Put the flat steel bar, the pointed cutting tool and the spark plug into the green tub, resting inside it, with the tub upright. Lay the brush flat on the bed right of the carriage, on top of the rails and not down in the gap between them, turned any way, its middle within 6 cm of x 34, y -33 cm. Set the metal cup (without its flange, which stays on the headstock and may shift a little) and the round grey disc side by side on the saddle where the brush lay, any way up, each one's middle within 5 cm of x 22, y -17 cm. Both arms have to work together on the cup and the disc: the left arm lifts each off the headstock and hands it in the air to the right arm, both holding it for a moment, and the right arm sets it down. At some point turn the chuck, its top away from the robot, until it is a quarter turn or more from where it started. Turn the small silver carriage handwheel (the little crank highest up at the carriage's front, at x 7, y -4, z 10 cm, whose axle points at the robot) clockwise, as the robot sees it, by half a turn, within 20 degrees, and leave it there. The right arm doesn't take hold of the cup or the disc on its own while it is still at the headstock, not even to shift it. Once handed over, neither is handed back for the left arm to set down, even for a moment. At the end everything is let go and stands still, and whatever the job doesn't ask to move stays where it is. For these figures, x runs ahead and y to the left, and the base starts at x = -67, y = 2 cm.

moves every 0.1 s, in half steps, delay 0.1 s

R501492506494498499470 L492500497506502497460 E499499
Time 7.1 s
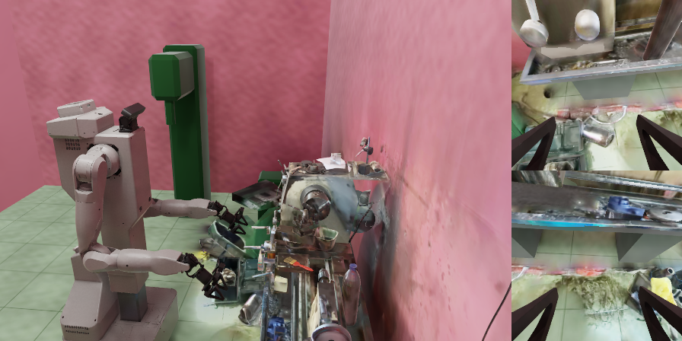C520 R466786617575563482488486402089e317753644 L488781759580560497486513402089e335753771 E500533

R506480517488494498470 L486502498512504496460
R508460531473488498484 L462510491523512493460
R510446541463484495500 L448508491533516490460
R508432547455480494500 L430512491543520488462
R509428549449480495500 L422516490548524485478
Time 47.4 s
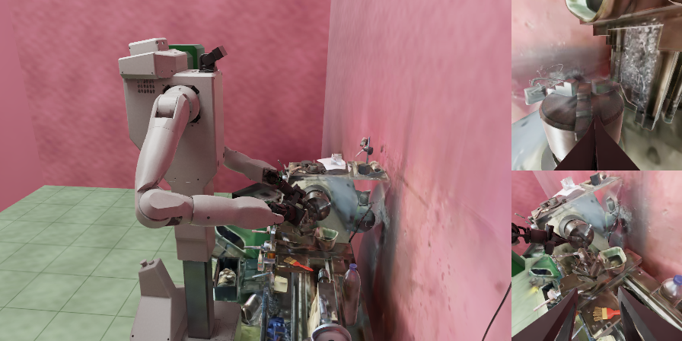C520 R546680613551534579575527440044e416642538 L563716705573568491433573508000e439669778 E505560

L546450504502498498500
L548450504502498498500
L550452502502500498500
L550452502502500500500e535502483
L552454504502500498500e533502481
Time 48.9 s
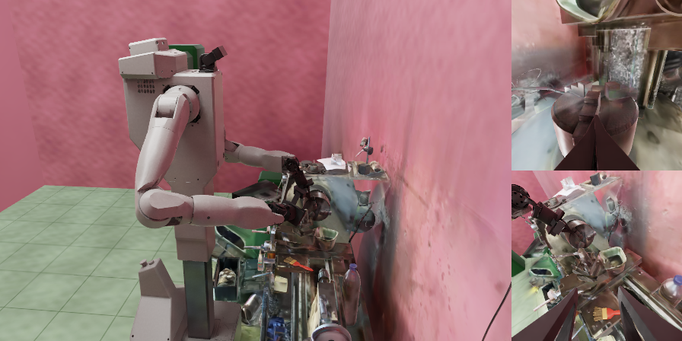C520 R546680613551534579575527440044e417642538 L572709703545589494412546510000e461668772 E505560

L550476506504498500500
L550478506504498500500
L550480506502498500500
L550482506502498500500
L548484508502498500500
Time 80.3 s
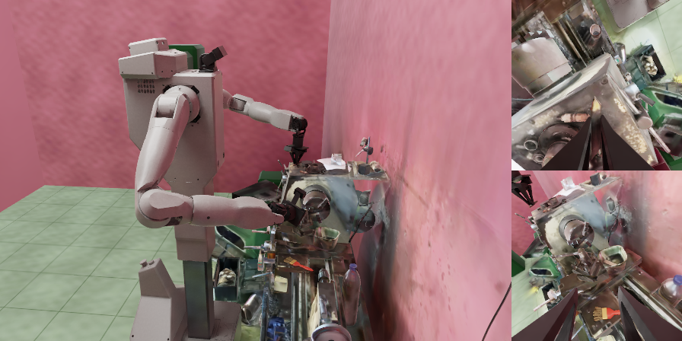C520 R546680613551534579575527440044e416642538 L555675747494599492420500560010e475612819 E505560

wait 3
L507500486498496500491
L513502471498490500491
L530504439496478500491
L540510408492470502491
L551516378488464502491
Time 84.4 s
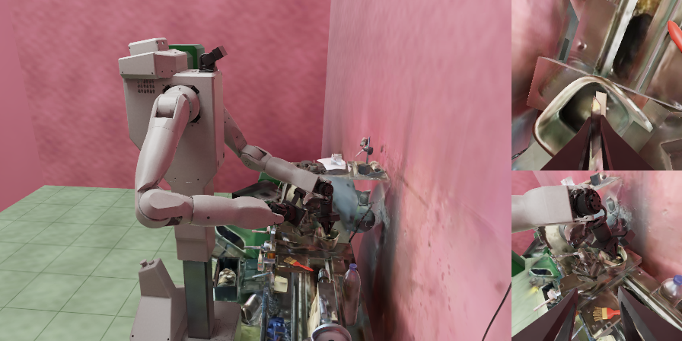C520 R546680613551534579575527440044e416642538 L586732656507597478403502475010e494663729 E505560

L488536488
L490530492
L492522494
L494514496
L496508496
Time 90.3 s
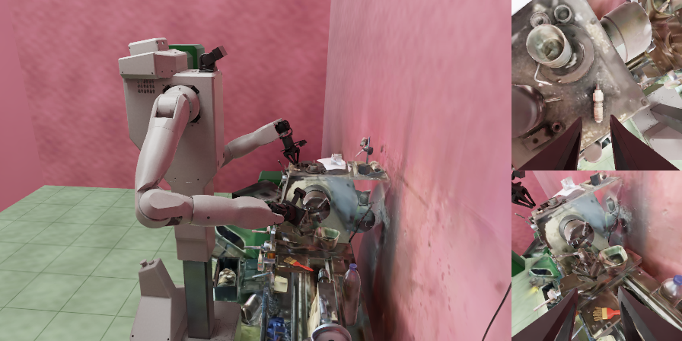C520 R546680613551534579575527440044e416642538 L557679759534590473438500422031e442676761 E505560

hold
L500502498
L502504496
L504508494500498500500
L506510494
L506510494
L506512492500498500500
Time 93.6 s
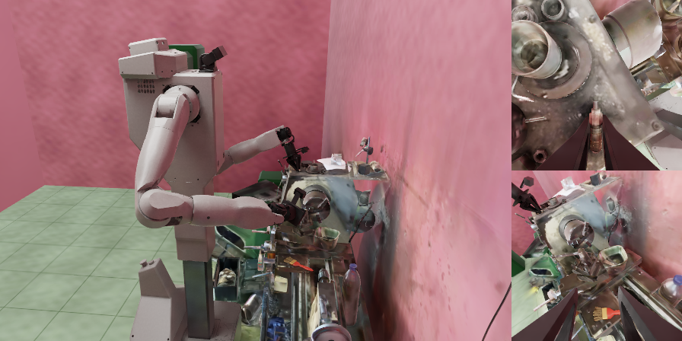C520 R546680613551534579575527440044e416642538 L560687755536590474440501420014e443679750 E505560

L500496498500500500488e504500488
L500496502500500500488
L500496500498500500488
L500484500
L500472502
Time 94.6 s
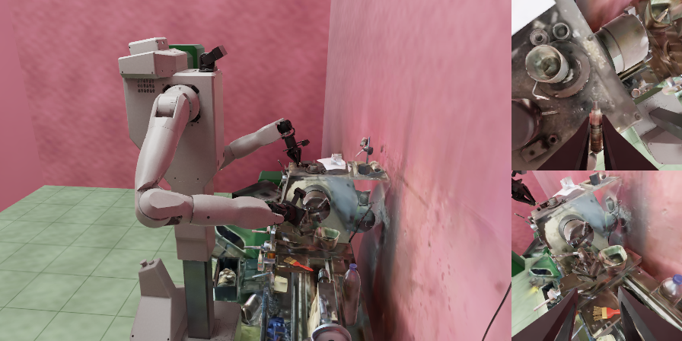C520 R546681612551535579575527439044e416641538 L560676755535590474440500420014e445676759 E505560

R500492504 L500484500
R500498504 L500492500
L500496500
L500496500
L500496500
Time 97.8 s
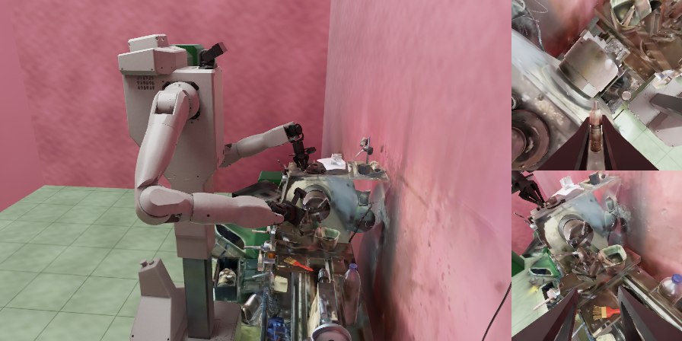C520 R546680612551535579575527439044e417639538 L566679727522593471418502443014e456671759 E505560

L551520382506532502490
L555528378504528502490e578482455
L557534378504524502490e578480447
L557536384504524502490
L562538387502520500490
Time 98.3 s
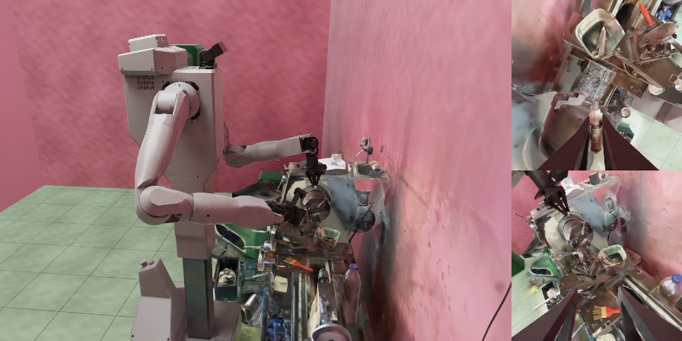C520 R546680612551535579575527439044e417639538 L576689695510595471405500467014e474668748 E505560

L555540378502520502490
L537554374502518502490e551478416
L531562383500514500490e537480418
L516574407
L507588424500500502490
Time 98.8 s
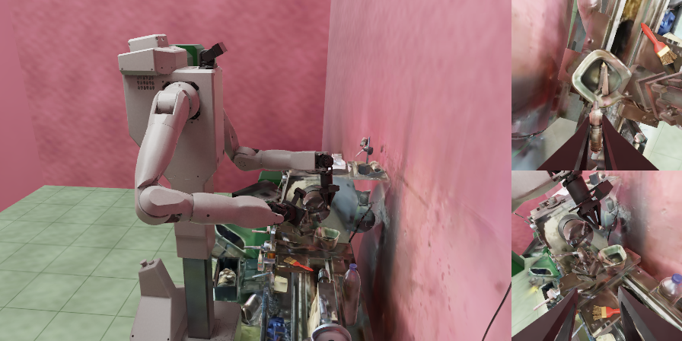C520 R546680612551535579575527439044e417639538 L587704667506596472402501481014e486664728 E505560

L496592446500496502490
L495590464498494502490
L493578480
L496568492498496502490
L498558500
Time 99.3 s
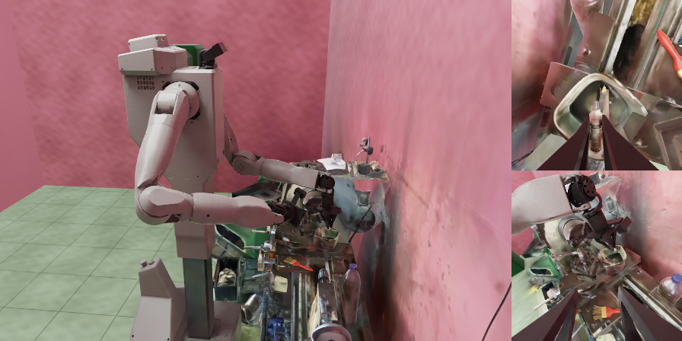C520 R546680612551535579575527439044e416639538 L587726657507596472403500477014e484664715 E505560

L498548500
L498538498
L500534494
L500526494e510492502
L504516496e512492508
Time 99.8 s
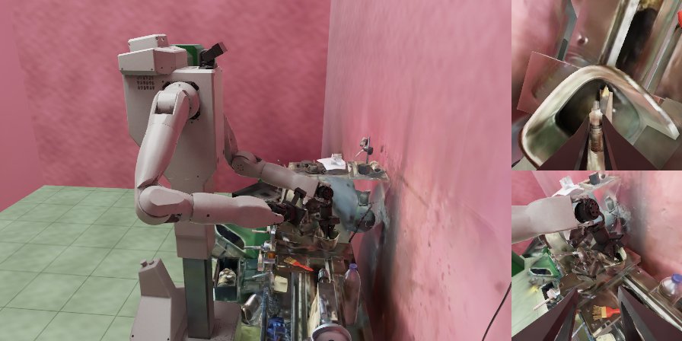C520 R546680612551535579575527439044e416639538 L586739658506596472403499476014e484664712 E505560

L506506502
L510500508
L508496506500500498514
L506496504500500498511
L504496504500500498509
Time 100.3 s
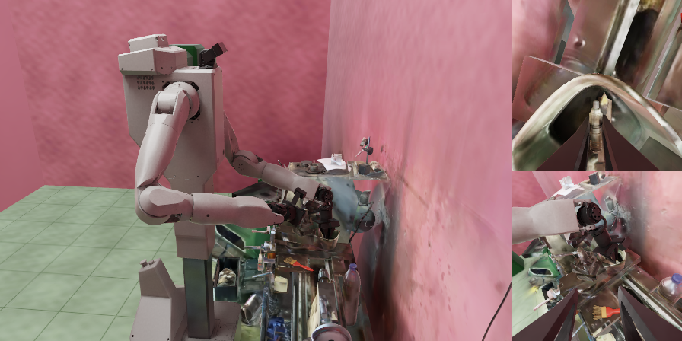C520 R546680612551535579575527439044e416639538 L586741657506596472403499476018e486663712 E505560

L504496502
L502496504
L502496504
L502496502
hold
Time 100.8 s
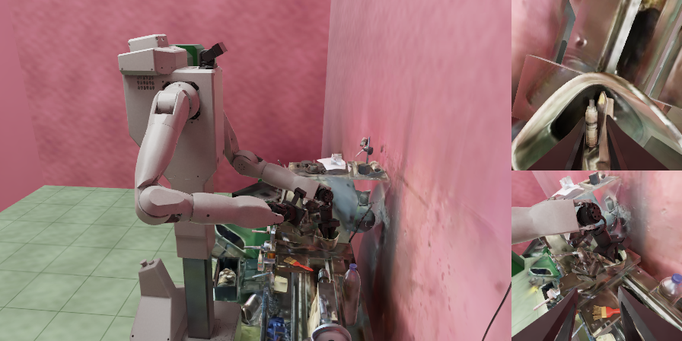C520 R546680612551535579575527439044e416639538 L587741657507596472403500476022e486663713 E505560

hold
hold
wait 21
R498504502498506502500 L500484502
R498510506496512506500 L500470502
R495526514493528514500 L500438510500502500500
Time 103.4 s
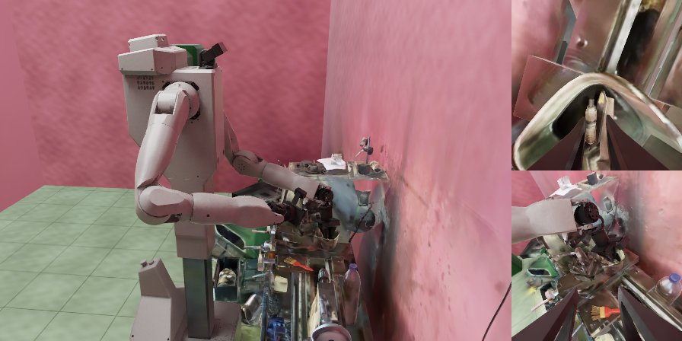C520 R547680612553536576573526437044e416640539 L587740657507596472403500477023e486664714 E505560

R487540525491540520500 L499416518502504500500
R477554537491548524500 L499394536506512498500
R476556543493550526500 L496388550508520498500
R481534535497532518500 L502430540506512498500
R485528533499528516500 L504428552506518496500
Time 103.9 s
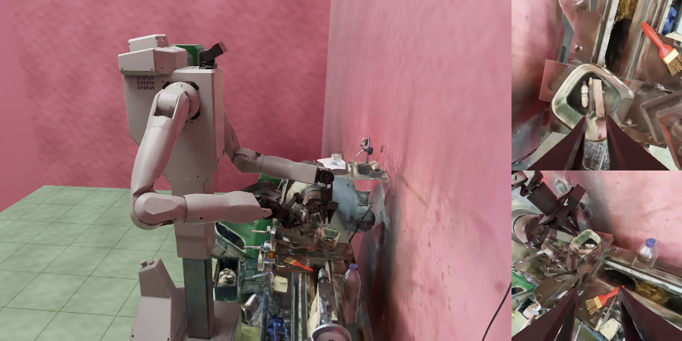C520 R545692617570554548538529412044e408649548 L585717661503596473401499487023e486664724 E505560

R492522512494528512500e480542559 L497454536506516500500
R495530516491540516500e478564595 L492430544508524498500
R485550537491552524500 L489416571508532498500e532468599
R478568547489564532500e485592677 L484396587510538498500e537456625
R476576553487574537500e493594714 L485402619512534496500e530450641
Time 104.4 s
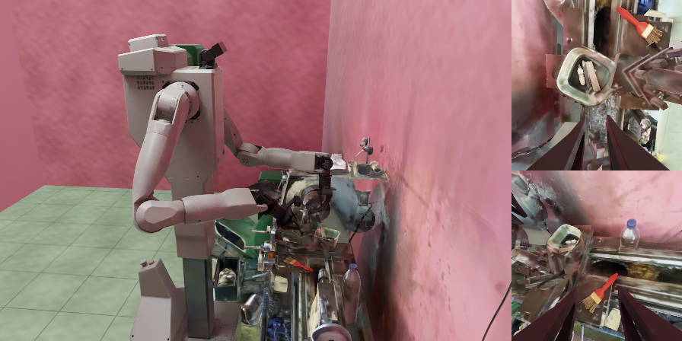C520 R545699618573565522507524403044e405661566 L581702670497597476400499508023e490661739 E505560

R478580553484584541500e504592756 L480408637514534495500e516446649
R474590555482592545500e514584800 L466420648512532496500e500442658
R472602559478602549500e513564916 L456430654512532496500e487436665
R470586555482586545500e511548876 L465452618510522498500e485450621
R468576549484576541500e512534834 L477468581508514498500e489464581
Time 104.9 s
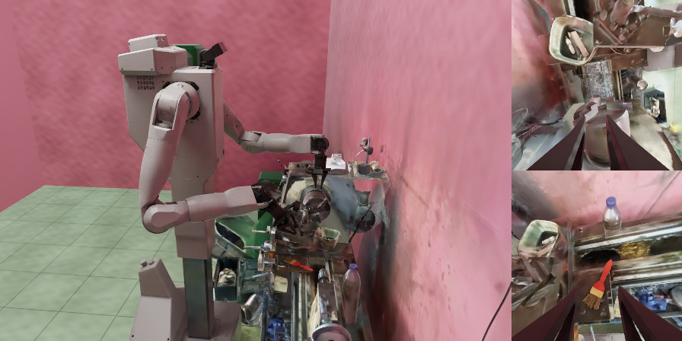C520 R544708623568573497476518405044e404673591 L577686693495598483404501529023e493652764 E505560

R466566549487566537500e510520792 L490484542506504498500e494480540
R466556547491554532500e510512750 L496496510
R468544543493544528500e508504706 L494502492
R471534537495534524500e508498662 L496500494
R477524531497524518500e507494620
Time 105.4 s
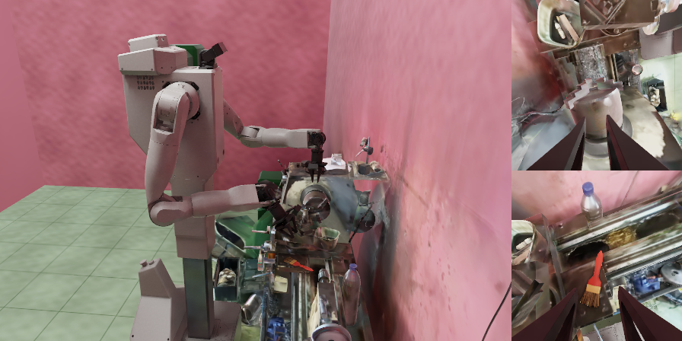C520 R542715625557579479454510412044e405677617 L575683702496599486406501533023e492648773 E505560

R485514525500514512500e503494576
R493504516502506504500
R496500502
R496500490
R496500492
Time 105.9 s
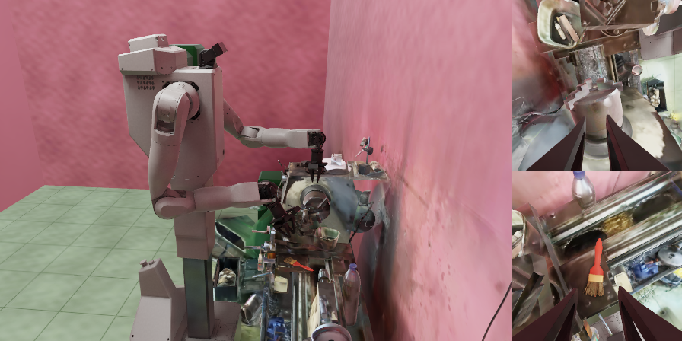C520 R540718630550583475446507416044e406677631 L575683702496599486405501533023e492648773 E505560

R496500494
R498498496
hold
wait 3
R504506498 L497494514500504500500
R508516498500502502500 L491488526500506500500
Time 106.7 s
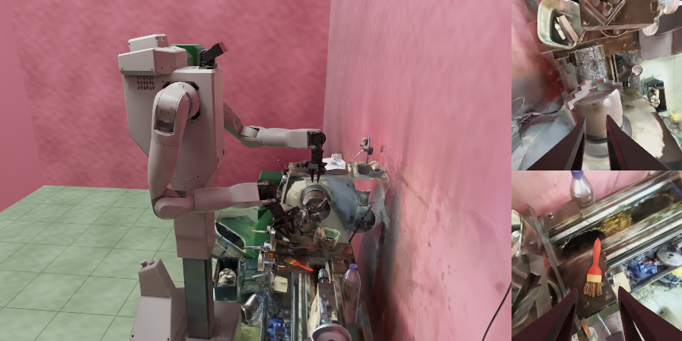C520 R540718630550583474446506416044e406677631 L575683702496599486406501533023e492647775 E505560

R516538495498504504500 L482476555502512500500e497452572
R524556495498504504500 L478466589506514500500e492428602
R538568494498506504500e547498528 L489454627510520496500e487412619
R542576492498508504500e556496538 L502442646510524492500e481404619
R536572503500508506500 L522448653512528492540e484402605
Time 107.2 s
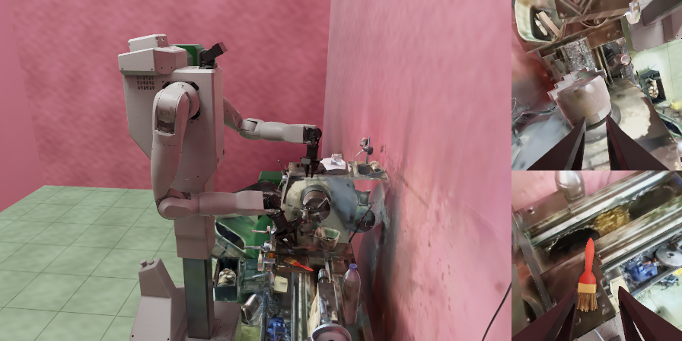C520 R543732625545584469442501419044e411677632 L569679714493599488410499544023e490639788 E505560

R535562513502504504500 L536458657514532491540e488404591
R526540505500504502500 L552468650514530489530e493416568
R520524501 L564474641512526490512
R512506504 L550486608508518494500
R508500504e508496512 L533498577504510496500
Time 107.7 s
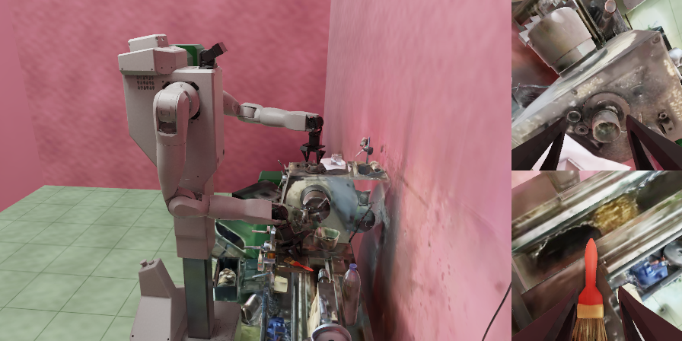C520 R549745625541585467439499421044e420677635 L579672748498600499424499565066e488622805 E505560

R504498504 L516506543502506498500e499464520
R502496508 L505508528e499466520
R500498508 L505494520
R500498506 L513480514
R502496506 L508486506
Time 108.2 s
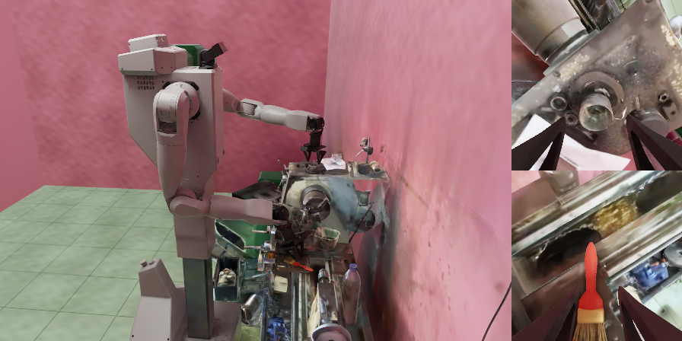C520 R550745625542585467438499421044e421677636 L581675755498600501427498569067e488617808 E505560

R500498504 L504494502
L502496502
L502496502
hold
L500496502
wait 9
R502500500
R506502498
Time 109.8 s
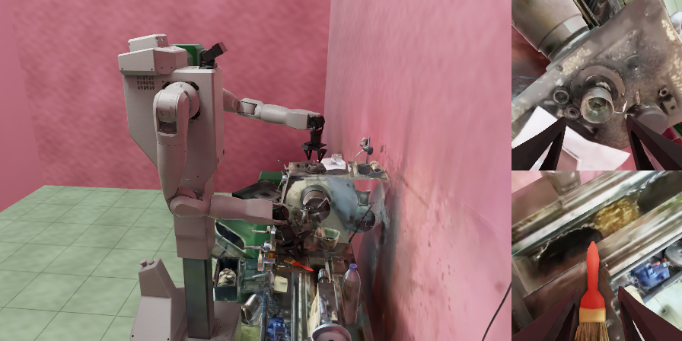C520 R550745625542585467438500421044e421677637 L582674756499600500427499569067e488616808 E505560

R508506498
R512506496
R514504493
R514504493
R512506494
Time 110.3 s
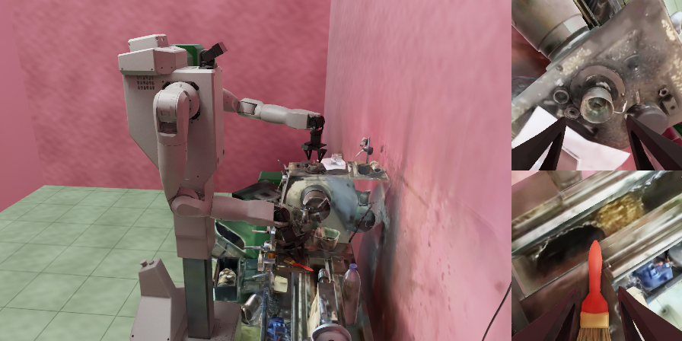C520 R551748626541585468439500421044e423677636 L582674756499600500427499569067e488616808 E505560

R510504494e514496507
R510504494e514496509
R510506494
R512506498
R512504496
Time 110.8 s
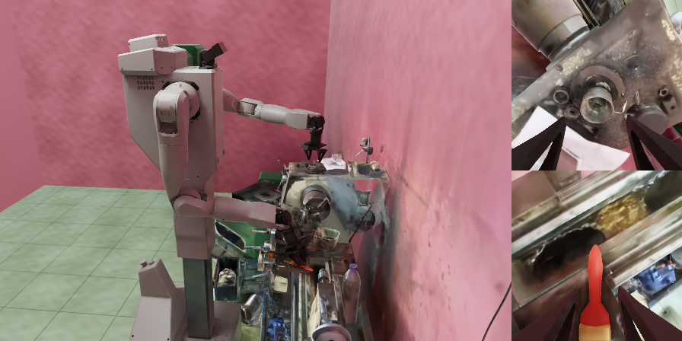C520 R553751624541585468439499421044e426677637 L582674756499600500427499569067e488616808 E505560

R512506496
R508506496
R506506494
R504508494
R504506494
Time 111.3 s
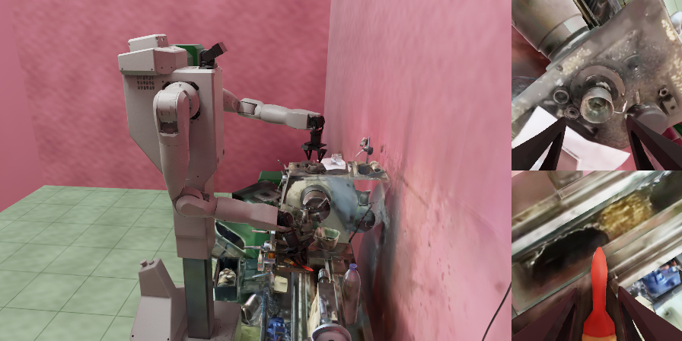C520 R554753625541585468439500421044e428677637 L582674756499600500427499569067e488616808 E505560

R502504494
R504506496
R502506496
R500500500
R500500500
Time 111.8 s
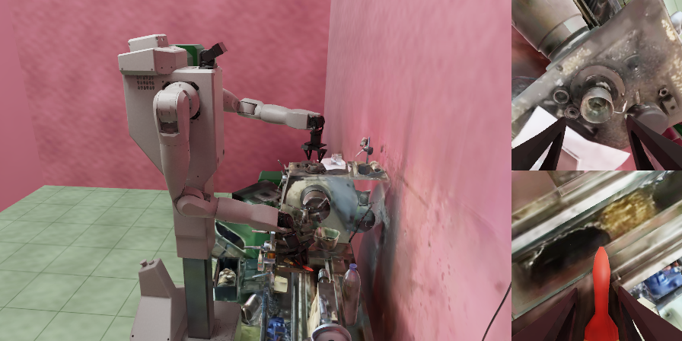C520 R555755625542585467439500421044e429677637 L582674756499600500427499569067e488616808 E505560

hold
hold
R500500498500500500473
R500498498500500500473
R496496494498502502486
R498494496
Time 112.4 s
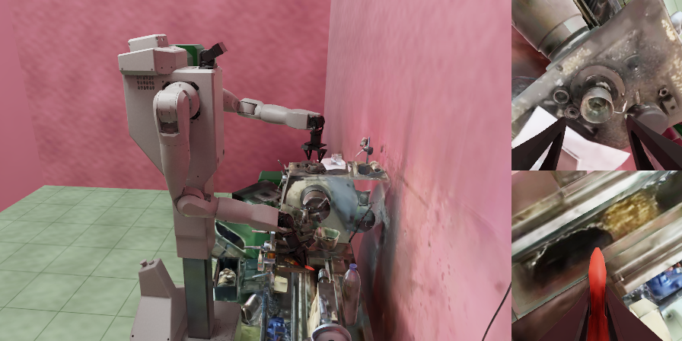C520 R555755625542585468439500421017e429677637 L582674756499600500427499569067e488616808 E505560

R502492498500500500483
R502494498500500500483
R500494498500500500485
R500494500500500500485
R500494498500500500485
R502484496
R500476494
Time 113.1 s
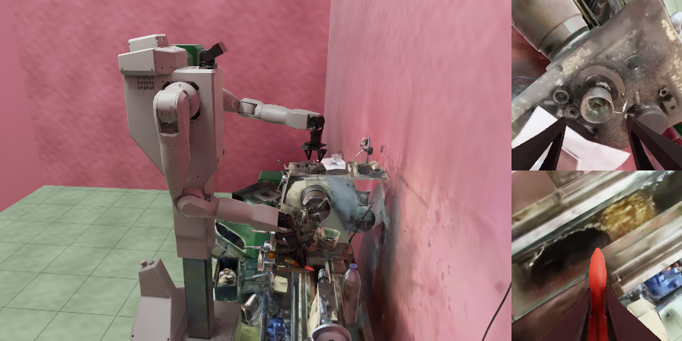C520 R555754625542585467439499421016e429677637 L582674756499600500427499569067e488616808 E505560

R500456490
R500444488
R498454488
R498466492
R498482498
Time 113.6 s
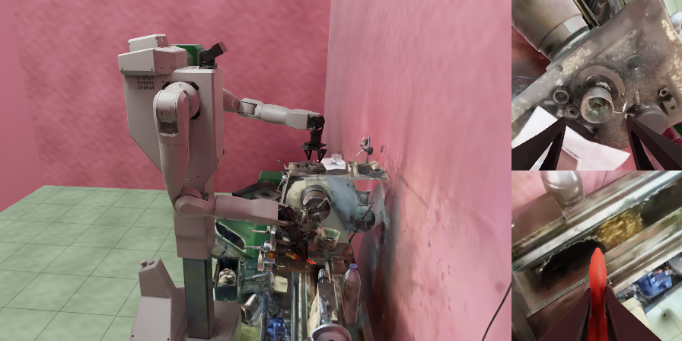C520 R556744622542585467439500421016e427677637 L582674756499600500427499569067e488616808 E505560

R496496500
hold
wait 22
R502496488500498500490
R505496476500496500490
R522494447500486498490
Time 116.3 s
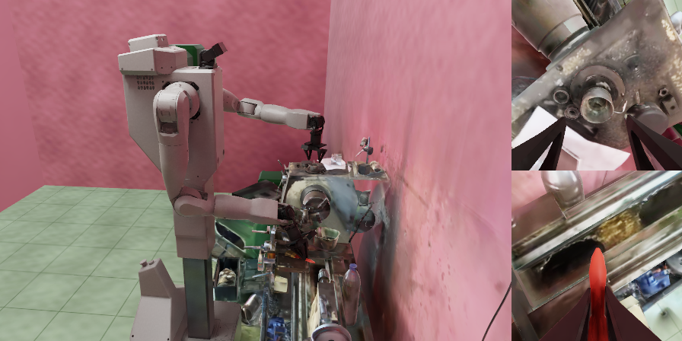C520 R556743622542585468439500420016e427677635 L582674756499600500427499569067e488616808 E505560

R535494419498480498490
R554500392494474500490
R575500383494470498490
R578510399496472496490
R567522413496476498490
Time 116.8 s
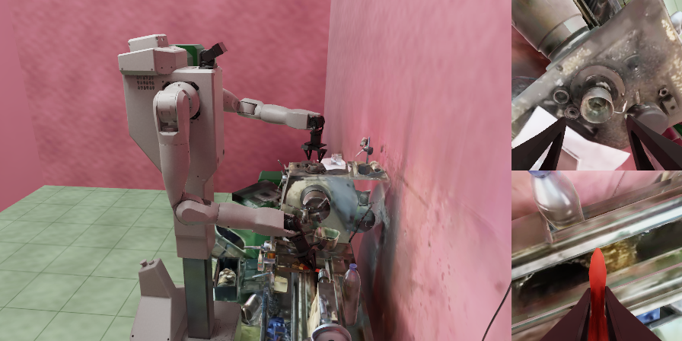C520 R566746604548585479458501409015e433677616 L582674756499600500427499569067e488616808 E505560

R542530440496484500490
R529528463496490500490
R514522489
R506520502
R502510498
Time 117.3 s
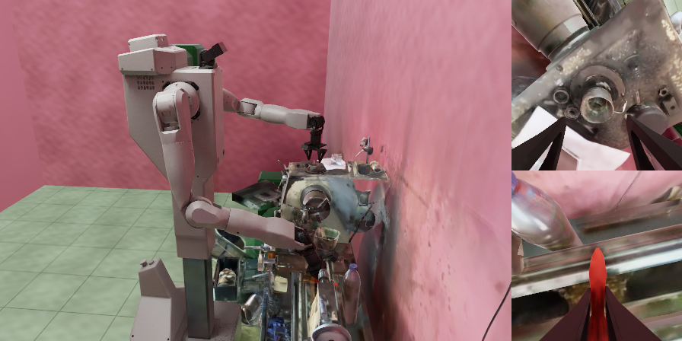C520 R574753592550585483468500405015e443674603 L582674756499600500427499569067e488616808 E505560

R504502502
R502498502500500498525
R504496502500500498525
R502496504500500498520
R504496504
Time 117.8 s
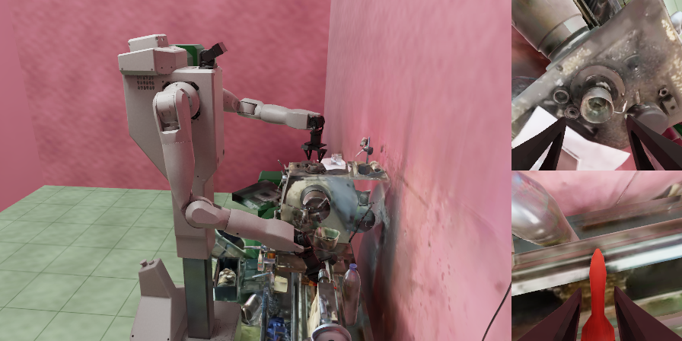C520 R573756592549585483468500405037e443674603 L582674756499600500427499569067e488616808 E505560

R502496502e502496492
R502496502e502496490
hold
R502496492
R502494490
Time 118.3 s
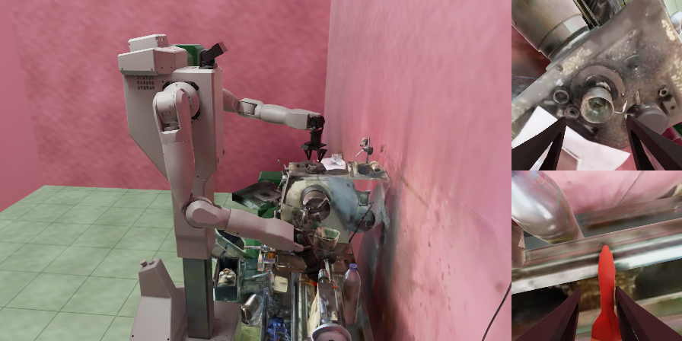C520 R573756595550585484469501405038e443674603 L582674756499600500427499569067e488616808 E505560

R500496496
R498498502
hold
hold
hold
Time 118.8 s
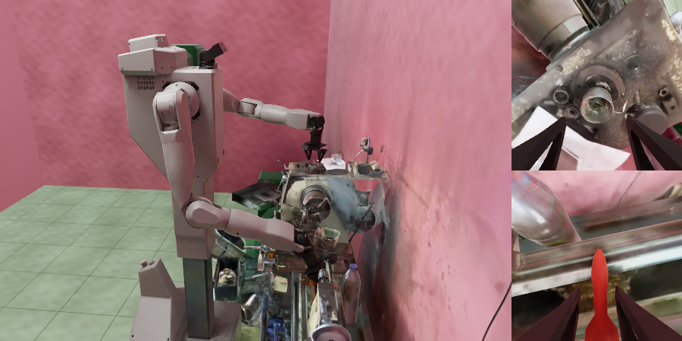C520 R573756594550585483468500405038e444674603 L582674756499600500427499569067e488616808 E505560

L502504502
L502510504
L502518504500498500500
L502526504
L500532504e502492502
L498536502e502492502
L500524504
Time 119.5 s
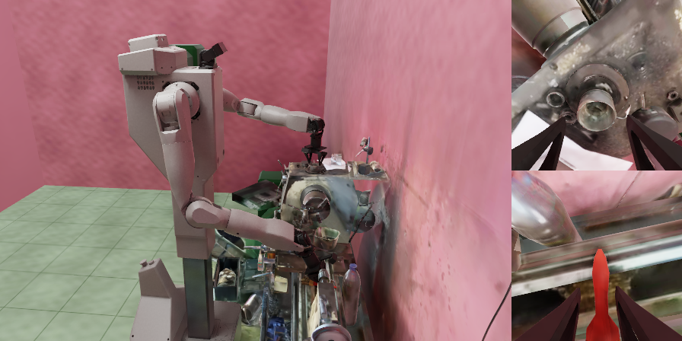C520 R573755594550585483468500405038e444674603 L582680757499600500427499568067e487616808 E505560

L508508502
L504506500
L500506500
hold
hold
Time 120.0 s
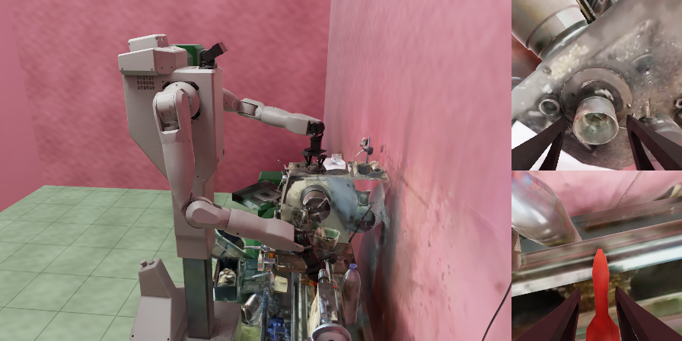C520 R573755594550585483468500405038e444674603 L582683757499600500426499568067e488617808 E505560

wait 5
L500500498500498500460
L500498498500498500460
L500498500500500500460
L500498500500500500460
L500498500500500500460
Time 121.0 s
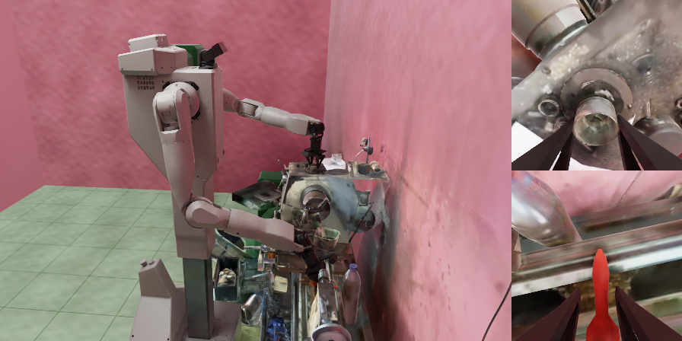C520 R573755594550585483468500405038e444674603 L582683757499600500426499568045e488617808 E505560

L500498500500500500460
L500484500
L500472502
L502446502
L502422498
L510422502
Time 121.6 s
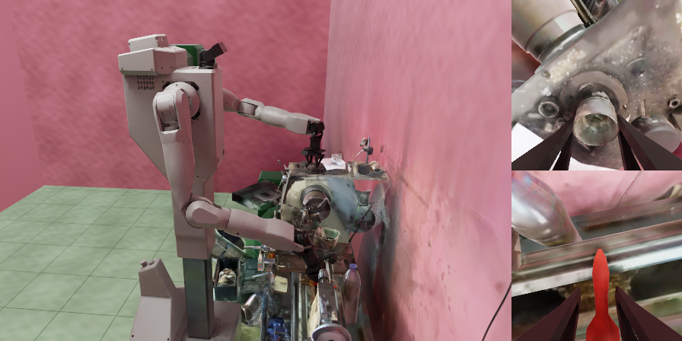C520 R573755594550585483468500405038e444674603 L581680757497600500427498568045e488616808 E505560

L510436506
L502468504e504472510
L500486500e502478508
L504486502
L508482502
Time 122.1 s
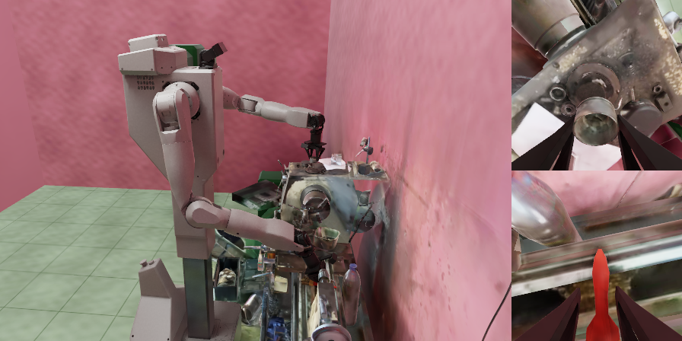C520 R573755594550585483468500405038e444674603 L581672757498600501427498568045e489611810 E505560

L506482500
L504486500
L504490502
L502492502
L500496500
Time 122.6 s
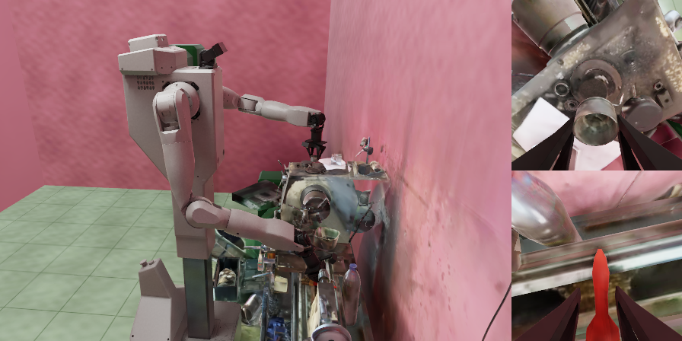C520 R573755594550585483468500405038e443674603 L582670757499600500427499568045e489611810 E505560

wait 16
R496484496 L496496490494500498490
R492470492 L489496480488500498490
R480440495504496498500 L474496461474500499490
R466422495508494496500 L462500446462500500490
R448412512518488487533 L447504430452502500490
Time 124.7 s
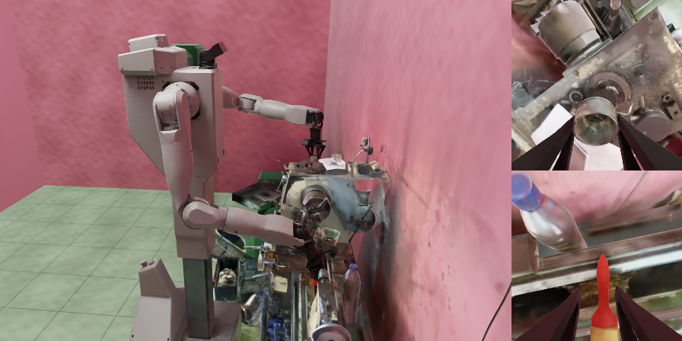C520 R573745594553584486470504405038e439674600 L581668750502599485427511567045e486610812 E505560

R439410530527484481533 L441506424448504498490
R428416553535478477519e389486432 L439506420446504498490
R424420563539474474500e393478428 L437506420446504500490
R424416563541472472500 L437508418444504500490
R424418561539474472500 L434510415444504498490
